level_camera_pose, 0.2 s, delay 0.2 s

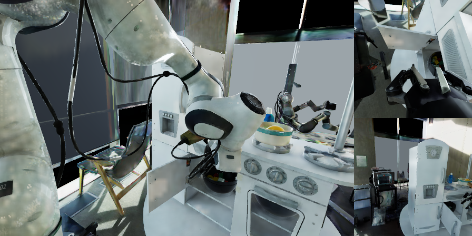R 107 330 541, -19 83 53, 71 -26 66, 55. Camera 699, 1 24 97, 100 -3 0
R527583385481583553571474566055

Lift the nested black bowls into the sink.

R536596387498566575570447549055
